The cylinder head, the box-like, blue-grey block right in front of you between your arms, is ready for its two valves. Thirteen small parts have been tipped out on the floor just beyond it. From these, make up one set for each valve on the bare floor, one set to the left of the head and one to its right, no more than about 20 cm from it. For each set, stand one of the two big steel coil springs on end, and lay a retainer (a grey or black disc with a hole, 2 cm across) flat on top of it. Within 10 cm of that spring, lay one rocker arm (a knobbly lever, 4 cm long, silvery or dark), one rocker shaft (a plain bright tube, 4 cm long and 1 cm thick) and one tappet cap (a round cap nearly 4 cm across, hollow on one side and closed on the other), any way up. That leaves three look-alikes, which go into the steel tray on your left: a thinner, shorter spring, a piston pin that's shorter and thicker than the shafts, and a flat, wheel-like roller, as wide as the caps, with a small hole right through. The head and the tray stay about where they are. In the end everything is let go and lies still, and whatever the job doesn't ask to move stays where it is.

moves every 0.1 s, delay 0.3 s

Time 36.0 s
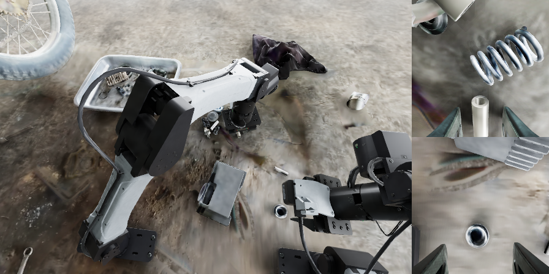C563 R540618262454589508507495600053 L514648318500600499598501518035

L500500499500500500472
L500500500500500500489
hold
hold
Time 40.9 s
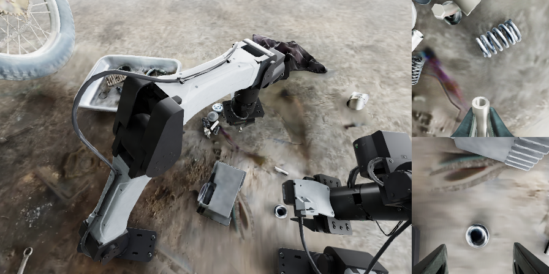C563 R540618262454589508507495600053 L514637318498600499598502518011

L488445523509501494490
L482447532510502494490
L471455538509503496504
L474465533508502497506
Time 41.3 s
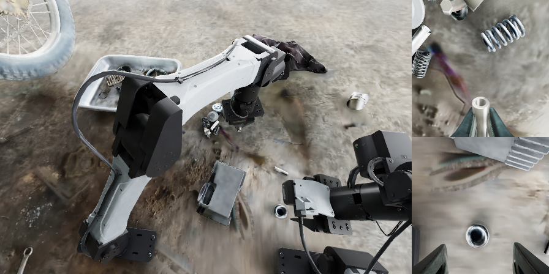C563 R540618262454589508507495600053 L513633317498600498598502518011

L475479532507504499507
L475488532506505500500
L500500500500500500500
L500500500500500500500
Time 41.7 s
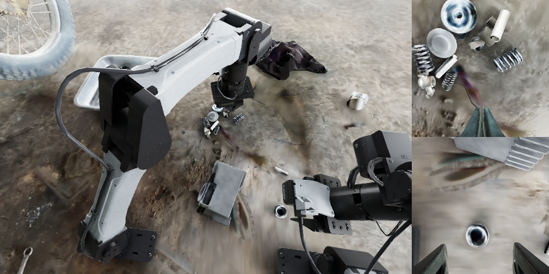C563 R540618262454589508507495600053 L506625326500600502598499518003

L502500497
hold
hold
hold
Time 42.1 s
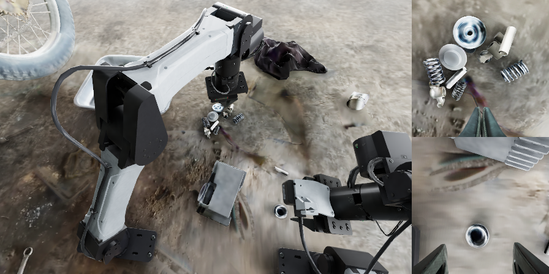C563 R540618262454589508507495600053 L503624330500600504599499516004

L505501508503506500531
L511502516506512499531
L514508523508518500514
L516516526508522501500
L513521525507524503500
